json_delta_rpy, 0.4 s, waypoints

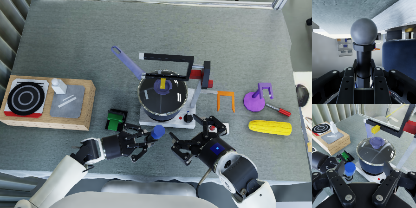R 329 -103 279, 66 55 -50, 64 -77 0, 82. L 332 -17 118, 31 -94 -16, 95 30 5, 26. Camera 122 -36 988, 36 1 -93, 4 -100 0

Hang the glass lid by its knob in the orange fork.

{"right": {"position": {"x": 24.3, "y": 20.9, "z": 25.0}, "rotation": {"roll": 1.5, "pitch": -3.8, "yaw": -15.5}, "grip": 0.94}, "left": {"position": {"x": -1.8, "y": 50.0, "z": -10.0}, "rotation": {"roll": 16.0, "pitch": -0.2, "yaw": -3.8}, "grip": 0.00}}
